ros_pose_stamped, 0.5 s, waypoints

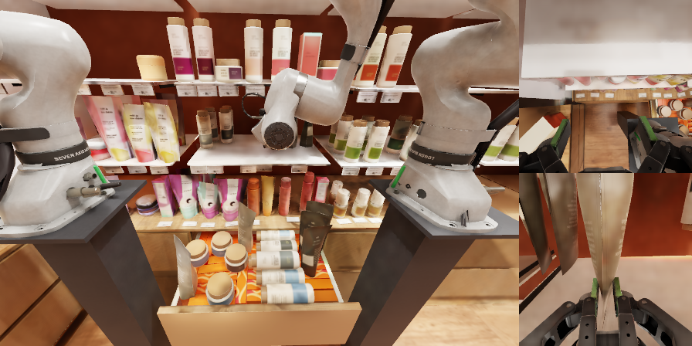R 317 -96 741, 99 -11 2, 11 99 3, 23. L 137 683 956, 49 -1 -87, 1 -100 2, 91. Camera -427 -3 851, 89 -3 -46, -2 -100 1
right_pose: {position: {x: 0.3166, y: -0.0961, z: 0.7407}, orientation: {x: 0.051, y: 0.697, z: -0.028, w: 0.714}}
right_gripper: {position: 0.0227}
left_pose: {position: {x: 0.1365, y: 0.6829, z: 0.9565}, orientation: {x: 0.968, y: 0.009, z: 0.251, w: 0.008}}
left_gripper: {position: 0.0908}

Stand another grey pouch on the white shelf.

right_pose: {position: {x: 0.3861, y: -0.1009, z: 0.7330}, orientation: {x: 0.037, y: 0.706, z: -0.036, w: 0.706}}
right_gripper: {position: 0.0000}
